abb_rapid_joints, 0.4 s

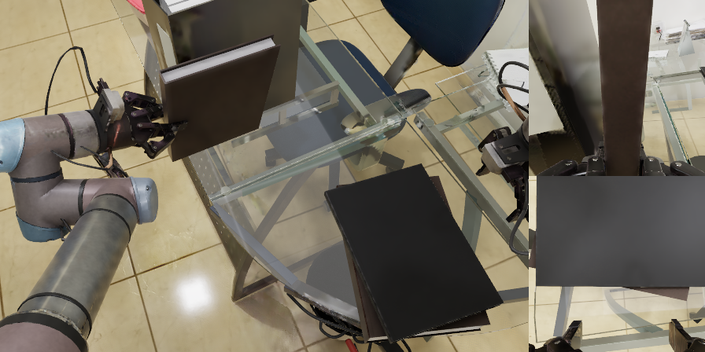R joints 46 -93 116 -113 -89 -309, 408 -510 173, 0 0 -100, 100 -8 0, 87. L joints 69 -38 72 -172 -138 -132, 783 -56 167, 21 -87 -45, -97 -13 -21, 30. Camera 204 -3 871, 48 -19 -86, -38 -92 -1
T_ROB_R: MoveAbsJ [46.3,-93.4,116.0,-112.5,-89.3,-308.6], vmax, fine, tool0;
T_ROB_R: g_MoveTo 87.2;
T_ROB_L: MoveAbsJ [69.5,-38.0,71.9,-172.2,-138.2,-132.4], vmax, fine, tool0;
T_ROB_L: g_MoveTo 29.6;

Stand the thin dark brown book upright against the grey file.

T_ROB_R: g_MoveTo 87.4;
T_ROB_L: MoveAbsJ [71.2,-33.2,60.0,-157.8,-142.3,-135.0], vmax, fine, tool0;
T_ROB_L: g_MoveTo 0.1;
